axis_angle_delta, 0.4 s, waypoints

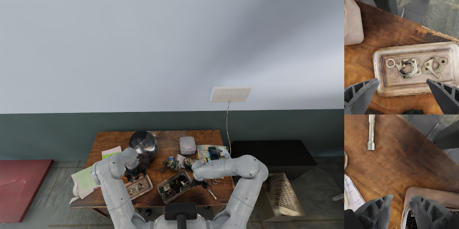R 326 -151 125, 2 -3 -100, -59 80 -3, 28. L 357 273 140, -21 -8 -98, -35 94 0, 70. Camera -71 31 1301, 68 -1 -74, -2 -100 0

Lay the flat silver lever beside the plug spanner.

right position: 2.0 5.9 -1.4; rotation: -0.29 -0.18 0.94 1.9; gripper: 2.9
left position: 0.0 0.0 0.0; rotation: 0.56 -0.07 0.83 0.6; gripper: 6.9
